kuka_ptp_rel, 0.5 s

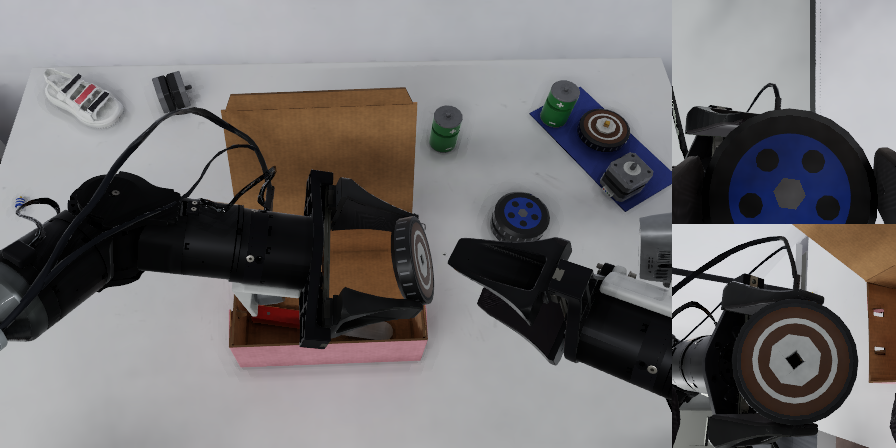R joints 16 45 -37 68 42 0, 187 -99 298, 52 80 -30, 4 -38 -93, 87. L joints -30 84 -56 -88 58 -73, 215 -40 271, 0 -97 -26, 100 0 0, 70. Camera 5 1 706, 49 2 -87, 1 -100 -2

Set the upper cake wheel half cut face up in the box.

R: PTP_REL {A1 0.03, A2 -0.25, A3 -0.39, A4 -0.78, A5 0.35, A6 0.39}
R: GRIP(87.4)
L: PTP_REL {A1 -0.06, A2 -0.08, A3 0.24, A4 -0.36, A5 0.02, A6 0.34}
L: GRIP(28.7)
